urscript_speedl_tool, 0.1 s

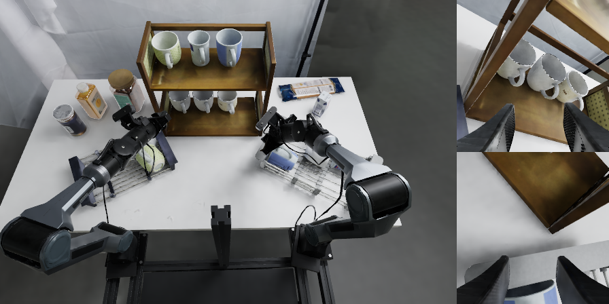R 142 752 491, -30 83 47, 65 -19 74, 40. L -217 674 507, 25 44 86, 82 -57 5, 40. Camera 900, 0 87 49, 100 0 0

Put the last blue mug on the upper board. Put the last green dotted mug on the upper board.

speedl(in_tool([-0.076, 0.010, -0.055, 0.20, -0.34, -0.15]), a=5) # right
rq_move(154) # right
speedl(in_tool([-0.017, -0.079, -0.028, 0.18, -0.27, -0.25]), a=5) # left
rq_move(154) # left
